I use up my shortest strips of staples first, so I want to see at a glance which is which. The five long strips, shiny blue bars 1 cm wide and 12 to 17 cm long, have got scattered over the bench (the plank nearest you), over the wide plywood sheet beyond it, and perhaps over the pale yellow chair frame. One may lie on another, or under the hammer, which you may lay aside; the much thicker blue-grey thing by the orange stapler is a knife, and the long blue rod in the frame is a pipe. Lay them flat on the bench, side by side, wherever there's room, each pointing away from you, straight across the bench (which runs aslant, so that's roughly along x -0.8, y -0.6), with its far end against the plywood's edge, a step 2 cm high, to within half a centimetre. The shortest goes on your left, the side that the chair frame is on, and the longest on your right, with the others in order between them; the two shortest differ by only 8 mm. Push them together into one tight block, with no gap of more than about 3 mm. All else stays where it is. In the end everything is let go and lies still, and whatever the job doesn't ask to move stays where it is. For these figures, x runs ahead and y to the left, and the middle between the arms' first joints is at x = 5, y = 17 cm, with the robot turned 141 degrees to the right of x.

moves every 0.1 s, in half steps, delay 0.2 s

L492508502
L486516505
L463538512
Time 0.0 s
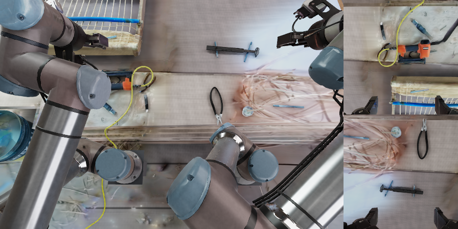C571 R593631358498588548400499498088 L425634357500589545400500499087

L443558517
L413590526494506504500
L388614533488512505500
L368636538484518507460
L354650541480522509460
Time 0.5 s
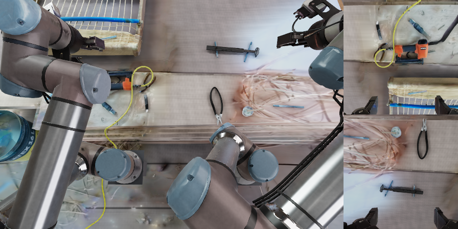C571 R593631358498588548400499498088 L419640359500589545400500500087

L346658543478524509460
L342662543478526509490
L340664542478526509460
L338666542478526509469
L338666542478526507482
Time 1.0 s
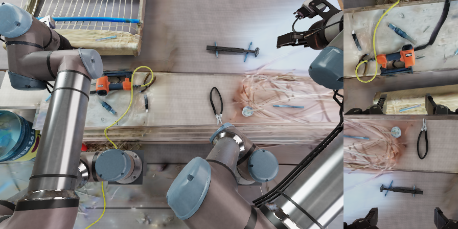C571 R593631358498588548400499498088 L398662366500594535401496511055

L338664544478526507483
L338664546476526507491
L338664546476528505500
L338666546476528505500
L338666546476528505500
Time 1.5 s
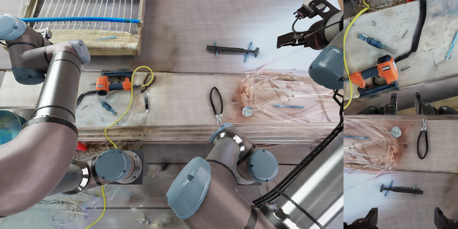C571 R593631358498588548400499498088 L374687372500597523403494525030

L338666544478528505500
L338666544478528503500
L344660543478526503500
L350654541478526501500
L364638538480522501500
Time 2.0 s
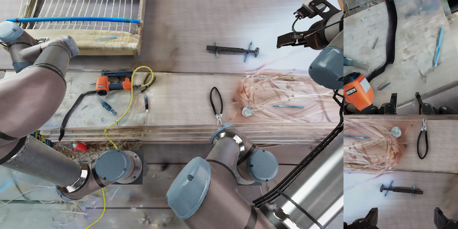C571 R593631358498588548400499498088 L350711379500599511408496540030

L378626532482520501500
L399606527488514501500
L415590524492510500500
L435566517496504500500
L451548514
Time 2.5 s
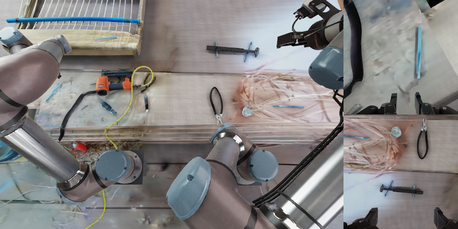C571 R593631358498588548400499498088 L330731385500600501414499550030

L468530508
L480518505
L488510503
L494506502
L496502500
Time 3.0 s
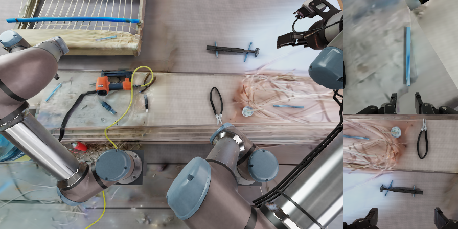C571 R593631358498588548400499498088 L324739387500600500414500551030

hold
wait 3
L496504492
L491508486
L476522463
L463536444
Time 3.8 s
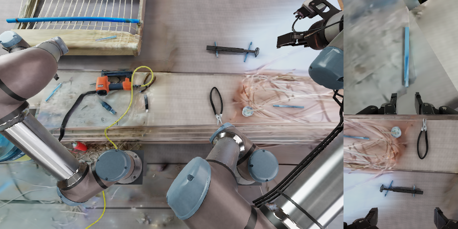C571 R593631358498588548400499498088 L323739387500600500414500551030

L451552428
L446562417
L450566424
L457568434
L472558455
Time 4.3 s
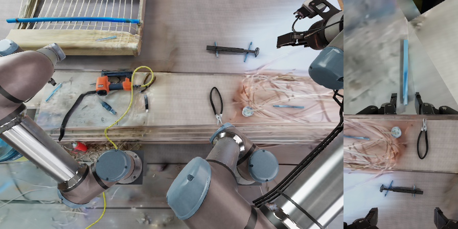C571 R593631358498588548400499498088 L317744379500600500414500551030

L483550471
L493534484
L496522492
L500514494
L500508496
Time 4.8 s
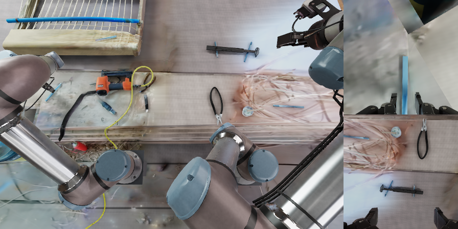C571 R593631358498588548400499498088 L312752373500600500414500551030

L502506496
L502504498
L502504498
hold
hold
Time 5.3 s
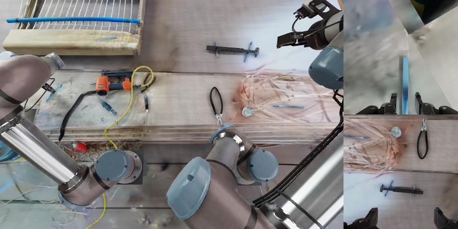C571 R593631358498588548400499498088 L312753372500600500414500551030

hold
L500506500
L500514500
L500518500
L498520500
L498516500
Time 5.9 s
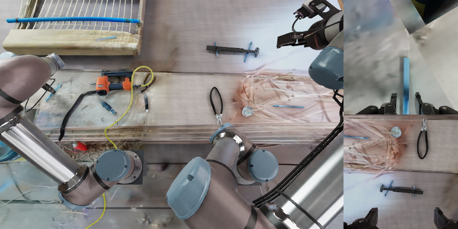C571 R593631358498588548400499498088 L312754372500600500414500551030

L498512500
L498508500500500500470
L500504502500500500470
L500502502500500500470
hold
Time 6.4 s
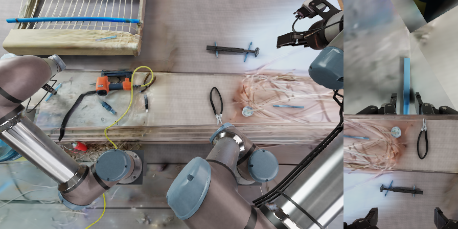C571 R593631358498588548400499498088 L312757372500600500414500551030

L500498502500500500481
L500498502500500500491
L500498502500500500491
L500498500500500500491
hold
L500488500
L500478500
L500444500
L500414502502502500491
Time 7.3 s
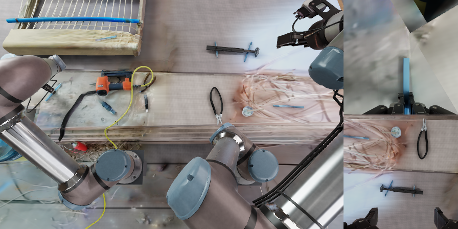C571 R593631358498588548400499498088 L312757372500600500414501551009

L504370502502520500491
L510336500502536500491
L540316500502554500491
L568306501502564502491
L612322501502570502491
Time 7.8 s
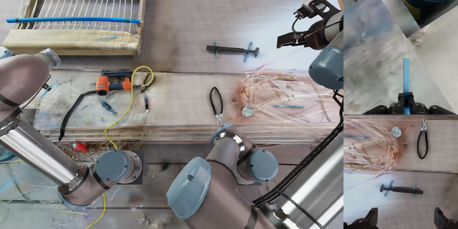C571 R593631358498588548400499498088 L313743372501600500418501557009

L648344497500574500491
L680376497500574500491
L700404496500576500491
L714434496500576500491
L725456495500576500491
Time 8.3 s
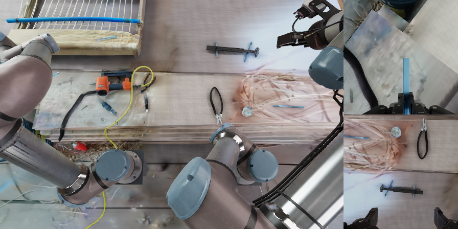C571 R593631358498588548400499498088 L330717373500600500443500582009

L729474495502576500491
L731486495502576500491
L732492495502576500491
L732498495502576500490
L732500495502576502490
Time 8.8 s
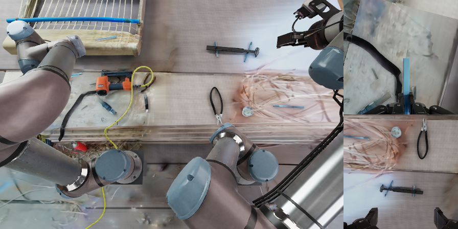C571 R593631358498588548400499498088 L363710372500600501479500598009

L732500495502576502490
L732500495500576502491
L731500495500576502490
L731502493500576500490
L731504493500576500490
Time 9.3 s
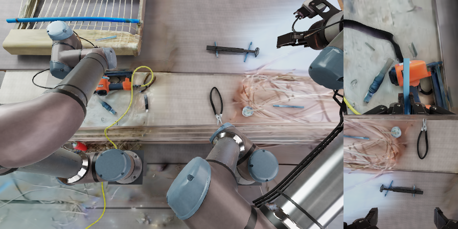C571 R593631358498588548400499498088 L399710372500600501519499598009

L731510493502576500491
L732514495502576500490
L731522495502576500490
L731528495502576502490
L729536495500576502490
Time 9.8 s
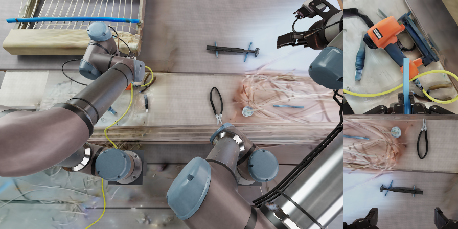C571 R593631358498588548400499498088 L433711372500600501555499583009

L727546493500576502491
L725556493500576502490
L724560497502576502490
L722570497502576502490
L720578497502576502490
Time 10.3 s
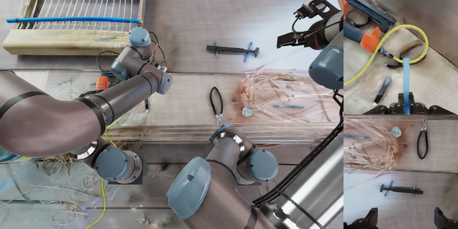C571 R593631358498588548400499498088 L468717372500600501583499555009

L708586496500574500490
L698590497500570500490
L676586496500564500490
L658580498500558500490
L630568496500544500490
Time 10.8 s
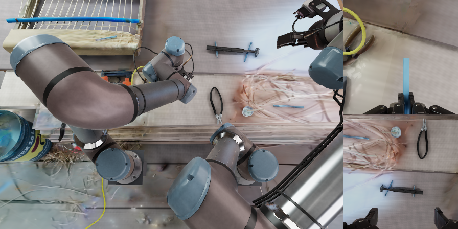C571 R593631358498588548400499498088 L500728372500600502598500520009

L608558497500532500490
L580544498500520500490
L560534499500510500490
L538522500
L524514499
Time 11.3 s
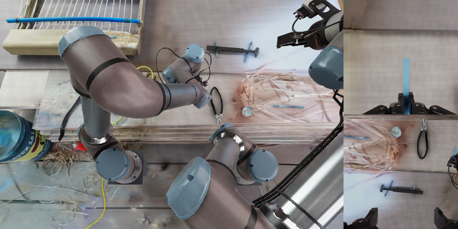C571 R593631358498588548400499498088 L519738371500600502600500498009

L512508499
L506504498
hold
hold
hold
